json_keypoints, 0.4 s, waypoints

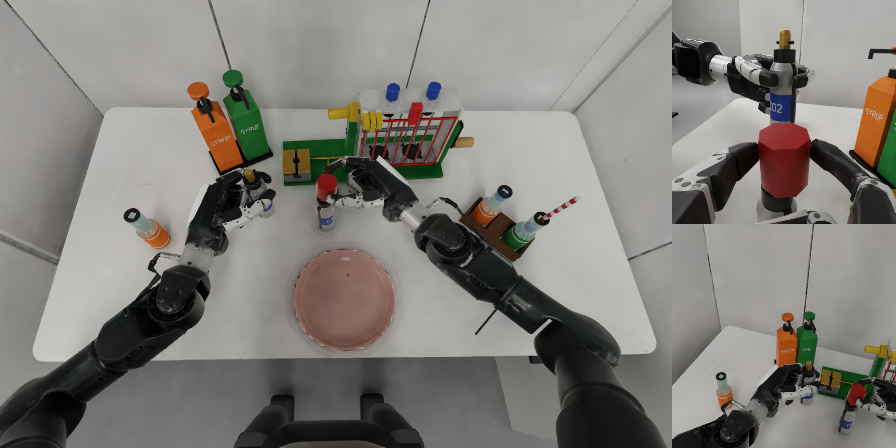R 471 -7 158, -16 98 -8, 99 16 4, 34, tips 5 121 184, 7 178 178, 0 118 110, -25 125 117, -49 124 113. L 454 94 184, 33 -94 3, 94 33 -1, 15, tips 3 134 186, 4 165 183, 10 119 114, 34 124 118, 58 125 113. Camera 151 2 717, 40 -3 -92, -2 -100 3
{"right": {"points": [489.9, -125.1, 166.7, 444.3, -11.3, 156.5, 497.1, -2.6, 158.6], "thumb": [4.7, 121.0, 184.2], "index": [6.7, 177.6, 178.4], "middle": [0.3, 117.5, 110.1], "ring": [-24.8, 124.8, 116.8], "little": [-48.8, 123.8, 113.4]}, "left": {"points": [414.2, 207.7, 180.2, 470.4, 100.3, 183.6, 437.3, 88.7, 184.0], "thumb": [2.9, 133.9, 185.7], "index": [3.5, 165.4, 182.8], "middle": [9.7, 119.3, 113.6], "ring": [34.5, 124.1, 117.9], "little": [58.3, 125.3, 112.7]}}

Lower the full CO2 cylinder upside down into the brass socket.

{"right": {"points": [488.5, -123.0, 174.8, 459.0, -6.7, 165.1, 478.7, -3.3, 165.8], "thumb": [4.7, 120.7, 184.2], "index": [6.7, 177.3, 178.3]}, "left": {"points": [412.5, 205.8, 182.1, 462.0, 96.1, 186.1, 443.2, 89.4, 186.3], "thumb": [3.0, 133.6, 185.9], "index": [3.6, 165.9, 182.9]}}
